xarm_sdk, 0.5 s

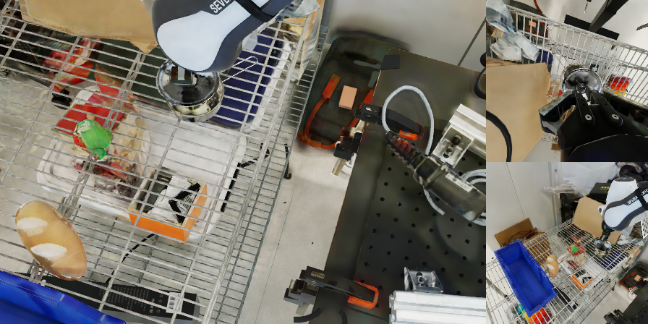R 622 -71 92, 2 1 -100, -35 94 0, 18. Camera 360 366 842, 16 -40 -90, -93 -37 0
arm.set_servo_cartesian([622.3, -70.6, 91.8, -180.0, 0.9, -159.8])
arm.set_gripper_position(168)

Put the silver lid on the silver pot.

arm.set_servo_cartesian([624.4, -72.1, 88.2, -180.1, -0.1, -159.9])
arm.set_gripper_position(4)
